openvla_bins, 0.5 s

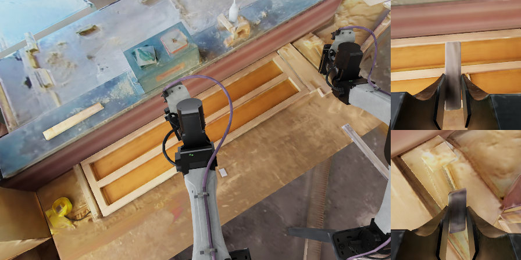R 480 -259 941, 16 -70 70, 98 3 -20, 23. L -40 -33 767, -31 -50 81, 90 -43 7, 21. Camera 899, -8 -33 -94

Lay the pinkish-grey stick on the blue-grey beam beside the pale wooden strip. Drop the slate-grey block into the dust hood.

125 106 135 149 133 141 0 86 117 121 127 127 122 0
